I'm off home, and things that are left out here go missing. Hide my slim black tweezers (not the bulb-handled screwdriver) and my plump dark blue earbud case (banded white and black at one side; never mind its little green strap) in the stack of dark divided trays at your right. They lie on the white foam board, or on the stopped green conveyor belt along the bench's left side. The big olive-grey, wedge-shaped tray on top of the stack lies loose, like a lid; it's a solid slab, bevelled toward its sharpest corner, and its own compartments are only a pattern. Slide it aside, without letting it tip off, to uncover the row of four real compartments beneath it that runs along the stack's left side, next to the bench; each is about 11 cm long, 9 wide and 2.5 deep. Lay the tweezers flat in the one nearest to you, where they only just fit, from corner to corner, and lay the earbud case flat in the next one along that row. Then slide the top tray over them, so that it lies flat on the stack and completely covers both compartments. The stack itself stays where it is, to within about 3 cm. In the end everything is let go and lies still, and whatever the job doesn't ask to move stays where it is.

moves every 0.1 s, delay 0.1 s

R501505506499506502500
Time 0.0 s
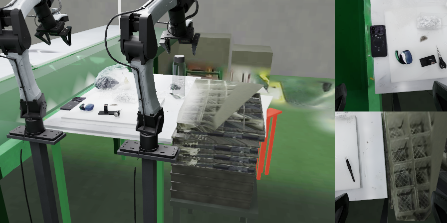C522 R514562551515588546596498472098 L383560588515587547596498473098

R501511511499511503500
R503522523497522507500
R503531532496531509500
R506536538495540511500
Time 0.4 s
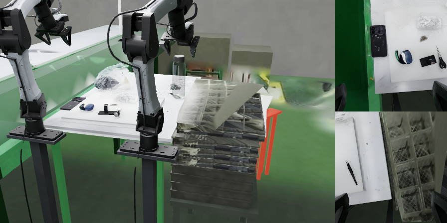C522 R514565555515589542593502462098 L383560588515587547596498473098

R508539540495546511500
R509537539496549511500
R509533540497551510500
R509529541499551509500
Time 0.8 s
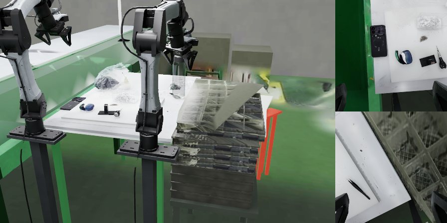C522 R514580568517595526570507429098 L383560588515587547596498473098

R508529541498551509500
R506531538497550509500
R504533536495550510500
R502535531494548511500
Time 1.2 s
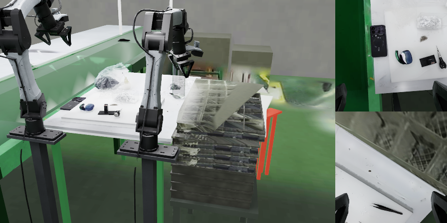C522 R517591584516597516529511405098 L383560588515587547596498473098

R500536527492546511500
R498535519493535509500
R496534512493524507500
R495532505494514505500
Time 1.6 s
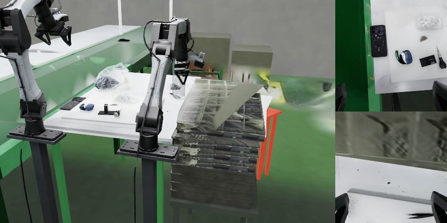C522 R520604597511599508489509401098 L383560588515587547596498473098

R496528506496507503500
R496519504497504501500
R496512501497502501500
R496508498496501501500
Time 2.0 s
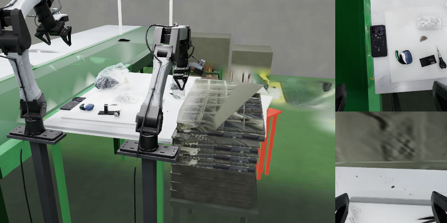C522 R520611599509599505480507402098 L383560588515587547596498473098

R495507496496500501500
R495506496496500501500
R495505495496500500500
R495505495496500500500
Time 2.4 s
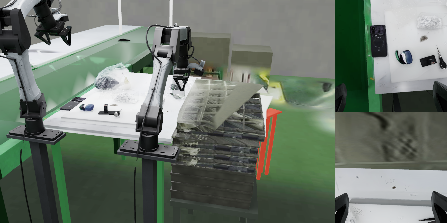C522 R520611600509599505480507402098 L383560588515587547596498473098

R497504495497500500500
R499502495
R501500496
R501500496
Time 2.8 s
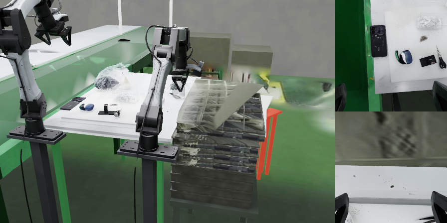C522 R518612599508600503480505402098 L383560588515587547596498473098

R501500497
R502500498
R502500499
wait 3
R504507506499500500500
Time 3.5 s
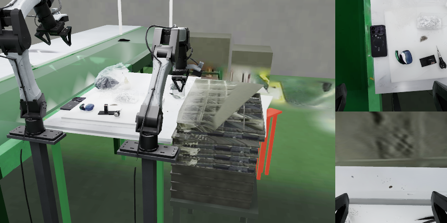C522 R518613599508600502480504402098 L383560588515587547596498473098

R507514514
R508521516499500500500
R508526514
R508522506
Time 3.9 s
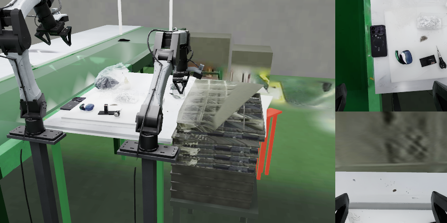C522 R519618602508600500480502402098 L383560588515587547596498473098

R511517505
R517511500
R523504496
R528496495504499499500
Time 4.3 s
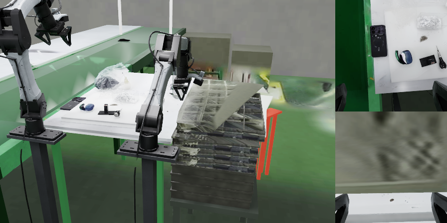C522 R521625600507600496479498402098 L383560588515587547596498473098

R531489495505498498500
R536488492505498497500
R541488489505499496500
R544488487504499495500
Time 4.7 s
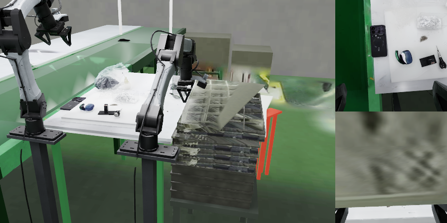C522 R524626598503600497480498402098 L383560588515587547596498473098

R546488486503500494500
R552489481502499492500
R559490477501499490500
R566490473500499488500
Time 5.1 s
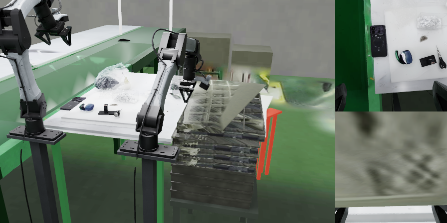C522 R525625597496600502480501402098 L383560588515587547596498473098

R571492471498499486500
R565493474499500487500
R553493477499501489500
R543493480499500492500
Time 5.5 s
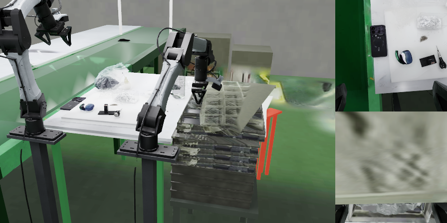C522 R540625591501600501481501402098 L383560588515587547596498473098

R539493482500500493500
R534493486500501493500
R529493489500501493500
R524493492500502493500
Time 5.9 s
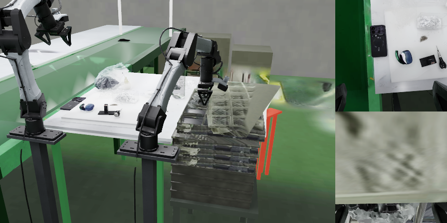C522 R545625587502600501482501402098 L383560588515587547596498473098

R521493494500502494500
R520493494500502494500
R520493494500502493500
R519493494501502494500
R517493496501502494500
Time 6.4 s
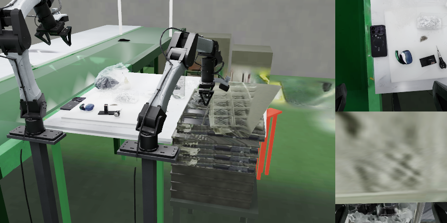C522 R547625586503600500483501401098 L383560588515587547596498473098

R513494498501502495500
R507494500501502496500
R501495502
R497495504
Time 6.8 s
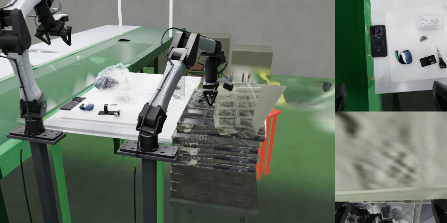C522 R552625584508600499481501402098 L383560588515587547596498473098

R496496504
R496497504
R495497504
R495499504
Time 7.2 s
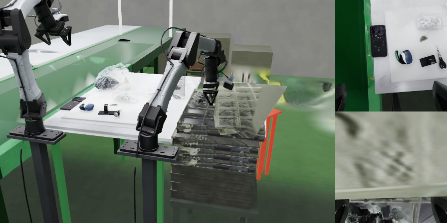C522 R552624584509600499480501402098 L383560588515587547596498473098

R495500504
R495501504
R495501503
R495501503
R489491502500498501500 L502506501500504499500
R483480500498499500500 L505513502501509499500
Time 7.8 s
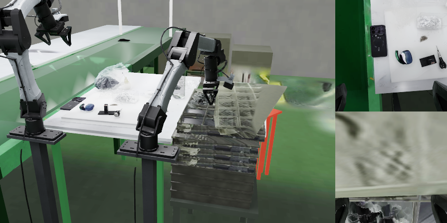C522 R552623584510600499479501402098 L383560588515587547596498473098

R474469497498496498500 L509523504502517498500
R463461495496492497500 L513527505504523497500
R450469492498476496487 L515527507507528496500
R441484487499462496487 L518526509509531495500
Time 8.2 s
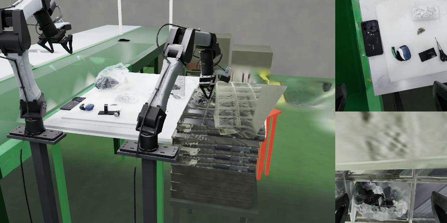C522 R545612585516599502485504401093 L385572588523588540591495458098

R438500485499452496482 L519524511510532494500
R443504495503446494488 L520524511510533494500
R446505503506442493482 L520525511510533494500
R446505505507440493488 L520529511508533494500
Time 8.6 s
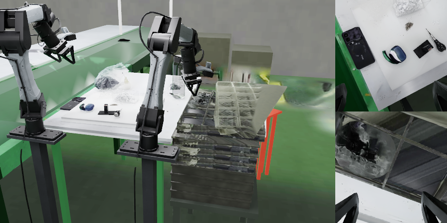C522 R525612577518598509531503405070 L389582590538585535575494434098

R444504506507440494483 L520531510507533493495
R442503506507439494489 L520530509508533493495
R439503506506439495483 L519530508508533493500
R437504503506439496488 L519530507508532493500
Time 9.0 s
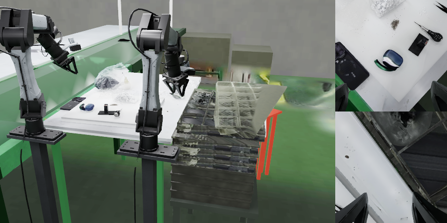C522 R510612575517596522572503431051 L393593592549583525555493417094

R435506502506439496482 L519531506507532493500
R434508500505439496488 L519532505506532492500
R435514500504452498492 L519533503506532492500
R437518500503466499500 L519533502506533492500
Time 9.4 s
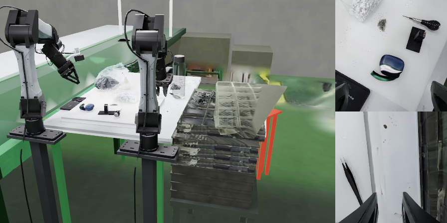C522 R490614573507594534599498485030 L397607595559580510525494403094

R445521499502480501500 L517531501506526492500
R453521499501488502500 L515529500505520493500
R471514501501494503500 L512525501505512494500
R485509503501498502500 L509527498503508494500
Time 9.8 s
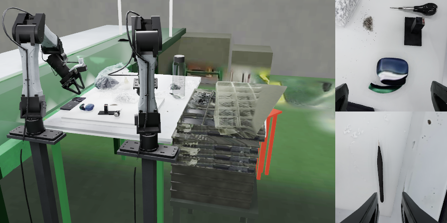C522 R475619571501593536600498502029 L399618597562579501504498400094

R493507503 L508518496501505495500
R494507501 L507509497500503495500
R493507499498497502500 L507500498500502495500
R493508498497497502500 L507498496499502495500
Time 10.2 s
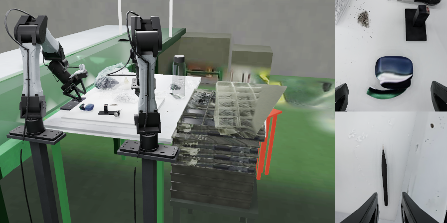C522 R475619573502592538600498500029 L400623597562578501502500400094

R493507498497497502500 L507498494498502495500
R494507498497497502500 L507498493497501495500
R495506498498498501500 L506499493497501496500
R497503499 L504500494497501497500
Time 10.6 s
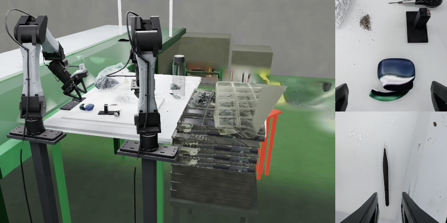C522 R474620572501593537600498501029 L401623597564577501501501400094

R498501500 L502501495497501498500
L501501496
L500500498
hold
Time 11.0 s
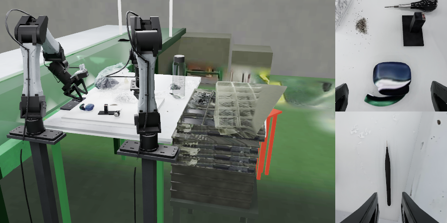C522 R474621572500593536600499502029 L402623596566575499500499400094

hold
hold
L499499502
L499499502
L499499502
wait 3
R499509504 L505507501
R498520508500499500500 L511514499500499501500
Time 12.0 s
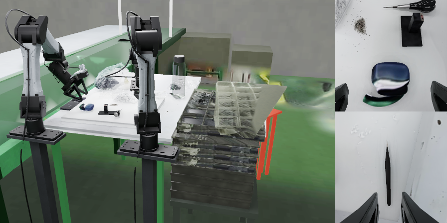C522 R474621572500593536600499502029 L402623595566575498500498400094

R497529510 L514521499
R497532509 L512525497
R497527509 L508523500500497501500
R497517508 L504517503501497501500
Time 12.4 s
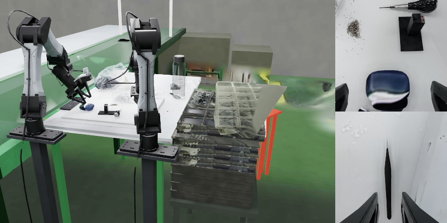C522 R473630574500594534600499503029 L406627594566575497498498400094

R498513506503499501500 L502515503501497501500
R498512503 L501515503
R499513501 L500517500
R499513501 L500516499
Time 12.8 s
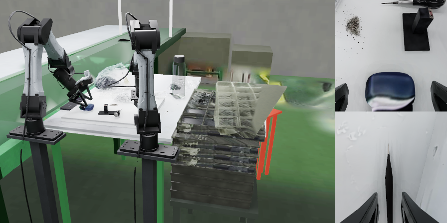C522 R473634576500593536600499503029 L407631595566575499499499400094

R499511500 L500514499
R499509500 L500513500
R499509498 L500514500
R500509498 L499515499
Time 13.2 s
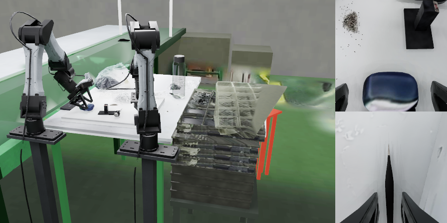C522 R473636577500593537600499503029 L407634595566575499500499400094

R500508497 L499512498
R500506497 L499509498
R500504497 L499506498
R500504497 L499506498
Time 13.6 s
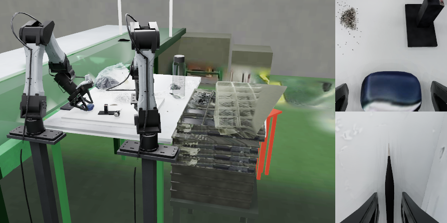C522 R473638577500593537600499503029 L407635595566575499500499400094

R500504496 L499506497
R500504496 L499506498
R500502497 L499505498
L499503500
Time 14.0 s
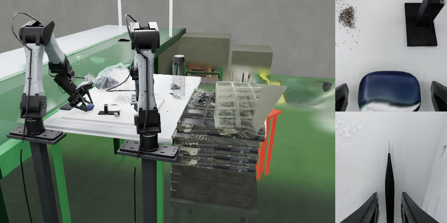C522 R473639577499593537600499504029 L407636595566575499500498400094

L499503500
L499502500
hold
hold
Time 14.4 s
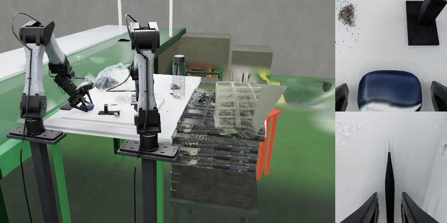C522 R473639576499593536600499504029 L407637595565576499501498400094

hold
hold
R500500500500500500472 L500500499500500500460
R500500500500500500472 L500500499500500500460
